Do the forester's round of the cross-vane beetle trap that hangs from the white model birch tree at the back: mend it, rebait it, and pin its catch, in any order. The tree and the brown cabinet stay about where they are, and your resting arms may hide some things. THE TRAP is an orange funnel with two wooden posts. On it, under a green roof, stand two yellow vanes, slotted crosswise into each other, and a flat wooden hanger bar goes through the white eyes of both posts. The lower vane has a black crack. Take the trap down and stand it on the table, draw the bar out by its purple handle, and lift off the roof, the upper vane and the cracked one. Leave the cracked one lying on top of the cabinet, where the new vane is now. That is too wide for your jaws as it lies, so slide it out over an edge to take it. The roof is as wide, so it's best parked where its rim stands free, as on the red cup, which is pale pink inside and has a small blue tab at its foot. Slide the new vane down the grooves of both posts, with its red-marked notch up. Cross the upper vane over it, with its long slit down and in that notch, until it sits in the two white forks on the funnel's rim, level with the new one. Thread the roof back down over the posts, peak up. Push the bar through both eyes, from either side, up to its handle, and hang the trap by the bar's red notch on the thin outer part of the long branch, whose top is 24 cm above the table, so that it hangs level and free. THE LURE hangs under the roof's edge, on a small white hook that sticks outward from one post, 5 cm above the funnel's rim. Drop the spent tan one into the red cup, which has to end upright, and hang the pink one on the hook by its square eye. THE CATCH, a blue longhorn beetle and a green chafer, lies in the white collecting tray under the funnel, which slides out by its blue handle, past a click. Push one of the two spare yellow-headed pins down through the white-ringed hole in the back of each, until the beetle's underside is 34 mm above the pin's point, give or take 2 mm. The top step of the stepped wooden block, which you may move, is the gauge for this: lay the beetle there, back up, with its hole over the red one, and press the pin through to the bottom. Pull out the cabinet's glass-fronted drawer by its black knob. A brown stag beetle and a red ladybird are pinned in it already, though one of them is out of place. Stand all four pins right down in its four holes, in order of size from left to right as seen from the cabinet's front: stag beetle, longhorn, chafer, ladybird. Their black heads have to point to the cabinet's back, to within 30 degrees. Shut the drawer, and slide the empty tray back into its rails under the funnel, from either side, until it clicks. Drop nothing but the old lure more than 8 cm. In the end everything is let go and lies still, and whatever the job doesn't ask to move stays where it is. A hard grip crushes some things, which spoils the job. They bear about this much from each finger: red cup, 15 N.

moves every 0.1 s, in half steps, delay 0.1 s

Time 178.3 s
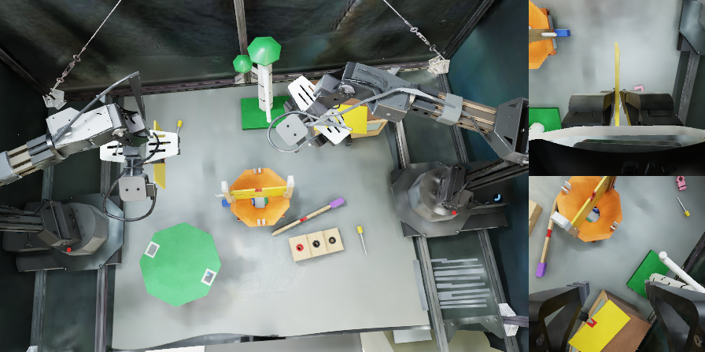C573 R512692333465594500559522423061 L435694318498600500600502507003

R408528412475554514500
R413554417475550508500
R424568428476544506500
R434572435478540504500
R452564452484530503500
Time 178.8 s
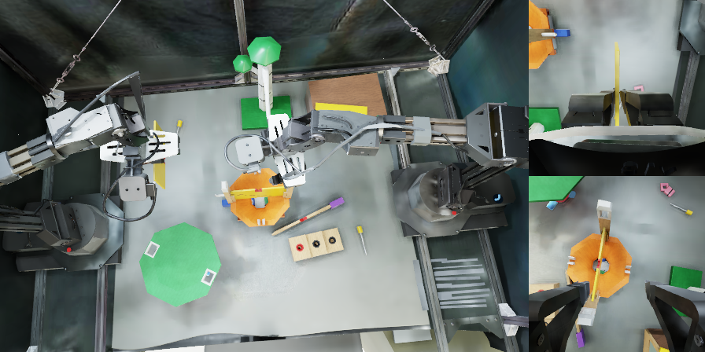C573 R495700315458591499520508402061 L435694318498600500600502507003

R467560463488520501500
R478550478494512501500
R485542485496506500500
R487538493
R490536495
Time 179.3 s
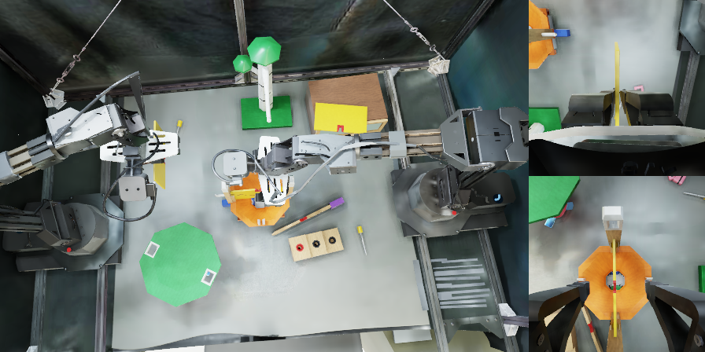C573 R488713308458591498507501400061 L435694318498600500600502507003

R494524497
R496510498
R498504498
hold
hold
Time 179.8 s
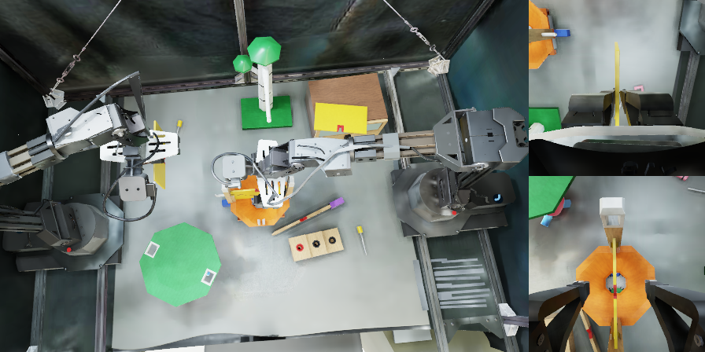C573 R488716308457590497507500400061 L435694318498600500600502507003

hold
hold
hold
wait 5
R500500500502500500467
R500498498500500500467
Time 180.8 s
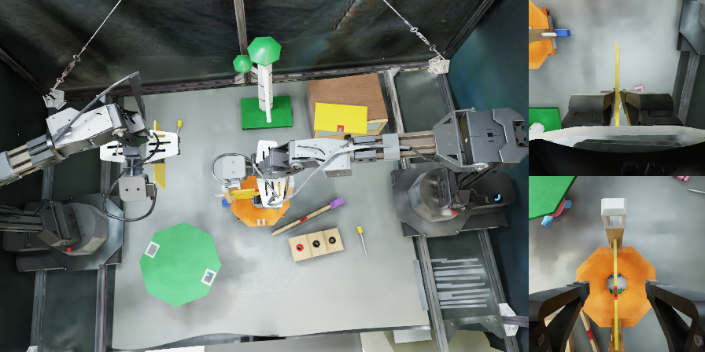C573 R488716308457590498507500400055 L435694318498600500600502507003

R500500500500500500480
hold
hold
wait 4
R500504500
R500514500
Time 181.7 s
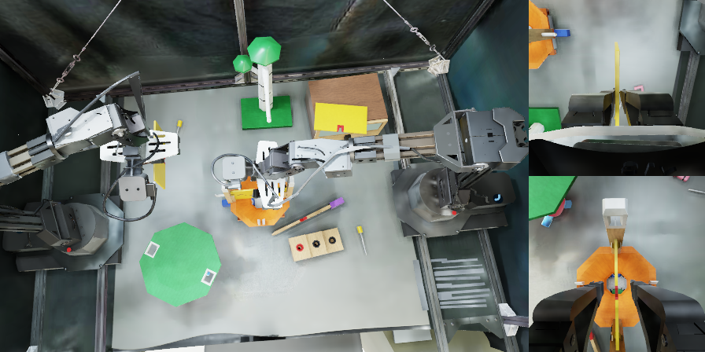C573 R488716308457590498507500400029 L435694318498600500600502507003

R498510500
R498514500
R496516498
R496514498
R496516500
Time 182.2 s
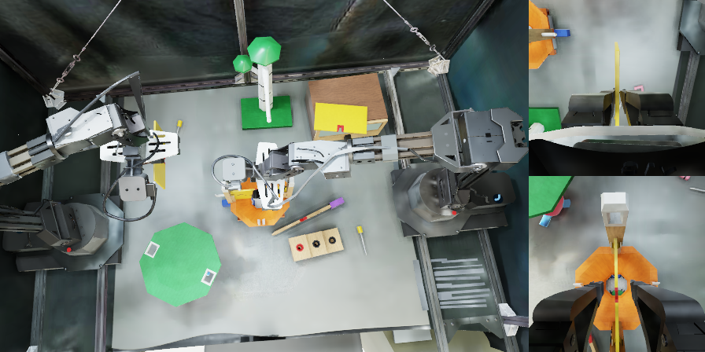C573 R487719308457590498507500400029 L435694318498600500600502507003

R494516501
R496514500
R496514498
R496516498
R496512498
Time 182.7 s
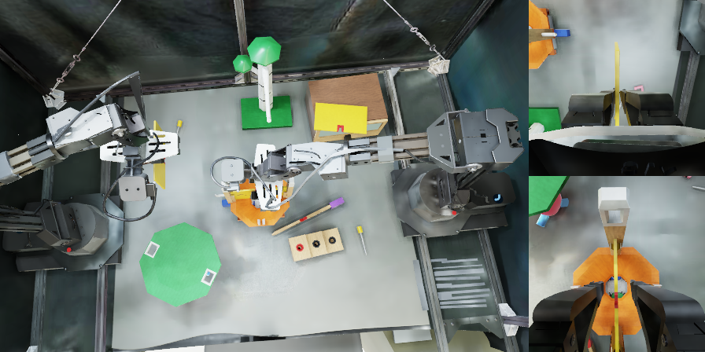C573 R486721308457590498506500400029 L435694318498600500600502507003

R494514499
R492514497
R492512499
R494506499
R496500498
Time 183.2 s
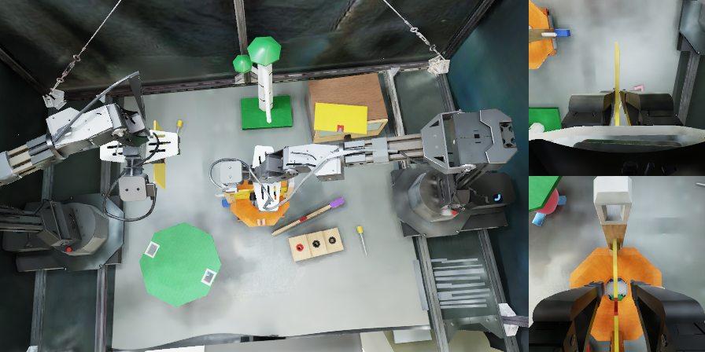C573 R485724308457590498506500400029 L435694318498600500600502507003

R496500498
R496498498
hold
hold
hold
R496498498
hold
R496498498
R496496498
hold
R496496498
R496496500
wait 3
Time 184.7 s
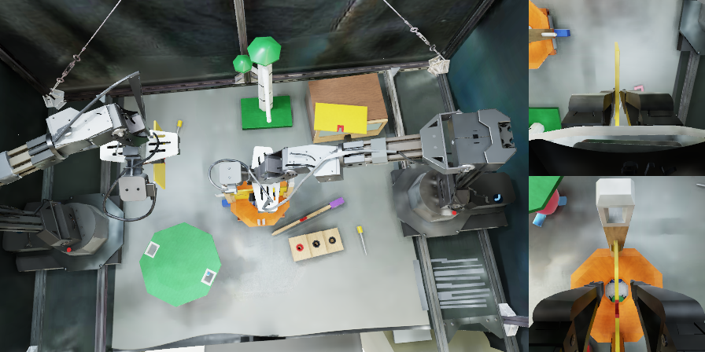C573 R485724307457590498507500400029 L435694318498600500600502507003

hold
hold
R500500502500500502471
R500500502500500502471
R502500502500500500485
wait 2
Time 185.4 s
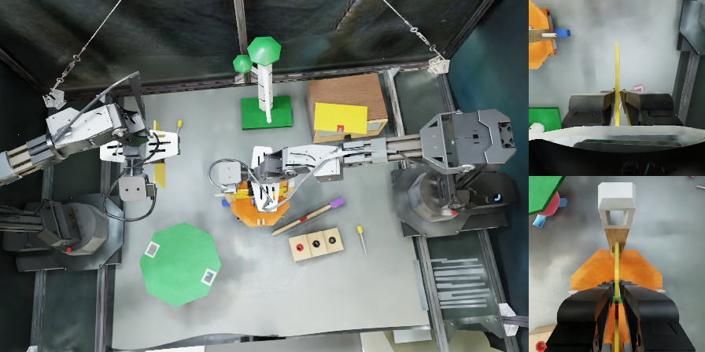C573 R485724307457590498507501400004 L435694318498600500600502507003

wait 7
R498482502498500502496
R493462507497502506496
R492456505497502506496
R491450507495502506496
R491452509494500505496
R491454509492502505496
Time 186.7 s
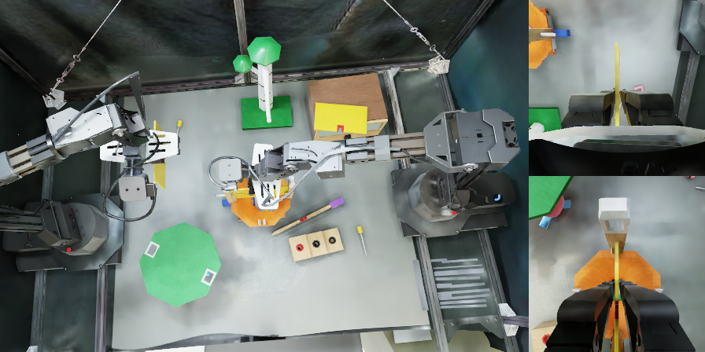C573 R485719307457590495507498400004 L435694318498600500600502507003

R489454511490502505496
R489454511488502505496
R491460513486502505496
R491464515484502503496
R491462515482502504496
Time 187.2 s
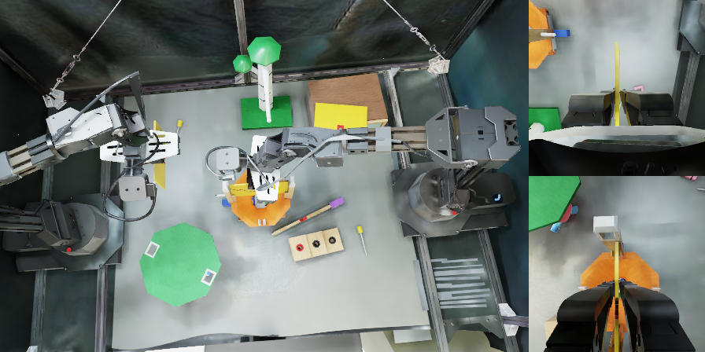C573 R485714309458590487507489401004 L435694318498600500600502507003

R491462515480502504496
R491460515482502504496
R491458515484502503496
R491452517488502503496
R491446517492502503496
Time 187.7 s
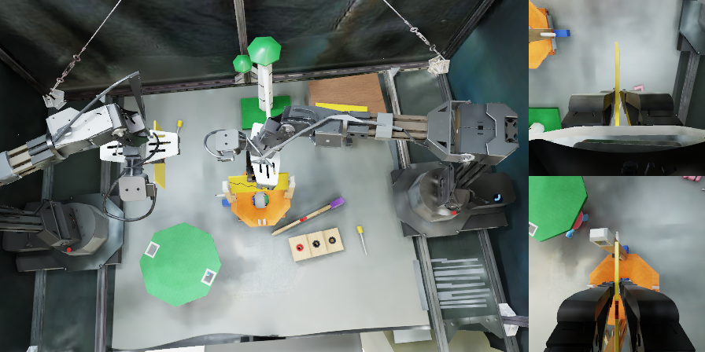C573 R485708311458588477507478403004 L435694318498600500600502507003

R492444519
R492444519496500502496
R492442521494502503496
R494444521494502503496
R492446521
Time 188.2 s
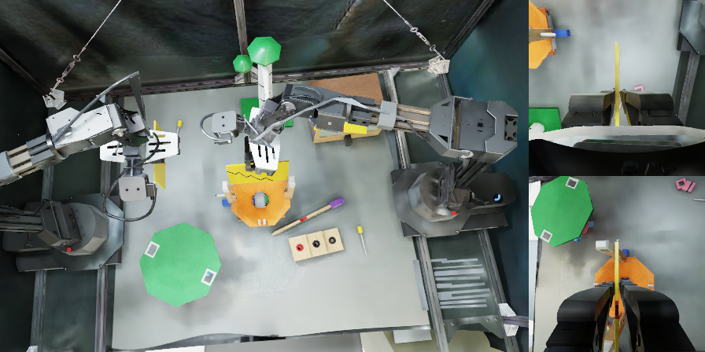C573 R485697314458587474507474404004 L435694318498600500600502507003

R494446521494502501496
R495468510
R498492504496502498496
hold
R494500499
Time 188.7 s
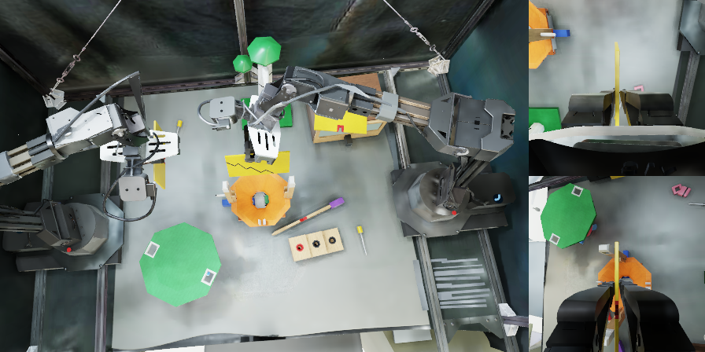C573 R485690316459587472507472404004 L435694318498600500600502507003

R494500501
R494498501
R494498501
R494498501
R494500499
R494498499
R494498501
R494498501
R494498503
R494496501
R498496502
